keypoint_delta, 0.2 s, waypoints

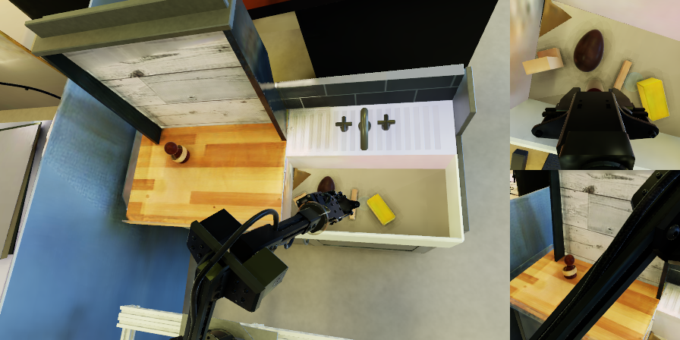R -52 737 148, -3 98 21, 98 -1 18, 38. Camera 792, -29 91 31, 95 30 0

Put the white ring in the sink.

R499498500498500500506499502
